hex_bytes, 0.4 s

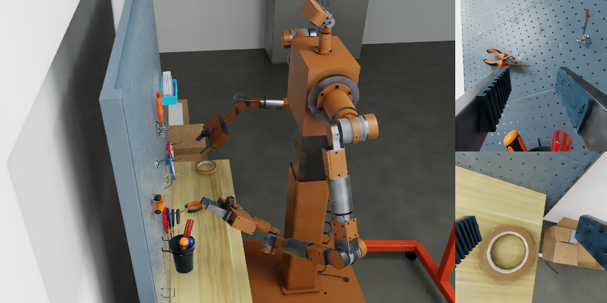R -127 1326 1989, -66 75 -2, -27 -21 94, 88. L -65 1060 1243, -79 -58 -19, -39 24 89, 42. Camera 1452, 0 56 83, 100 0 0

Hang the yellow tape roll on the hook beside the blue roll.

5A17F7A6997932C7F1000800800800800800800860
